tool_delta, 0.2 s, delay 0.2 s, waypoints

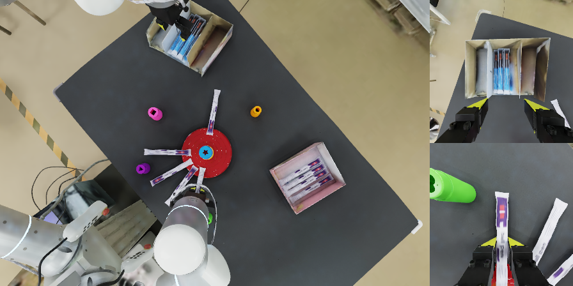R -58 827 -122, 3 99 16, -98 0 21, 16. L -118 692 365, 0 100 0, 86 0 -51, 59. Camera 845, 0 100 5, 100 0 0

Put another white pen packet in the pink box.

R495500475500500500484 L500500500500500499501
